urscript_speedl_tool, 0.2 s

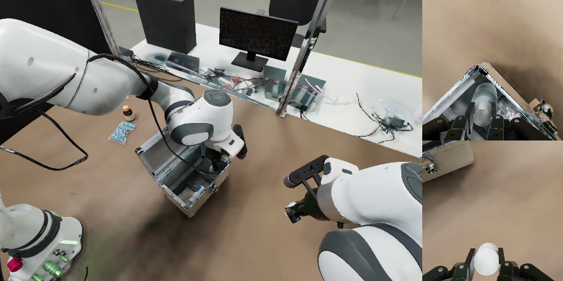R 242 575 174, -11 97 22, 89 0 46, 32. L 16 677 372, 0 100 0, 10 0 -99, 24. Camera 792, 0 81 59, 100 0 0

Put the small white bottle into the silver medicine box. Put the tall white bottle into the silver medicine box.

speedl(in_tool([0.000, 0.000, 0.000, 0.00, 0.00, 0.00]), a=5) # right
rq_move(255) # right
speedl(in_tool([0.002, 0.001, 0.002, 0.00, 0.00, 0.00]), a=5) # left
rq_move(255) # left
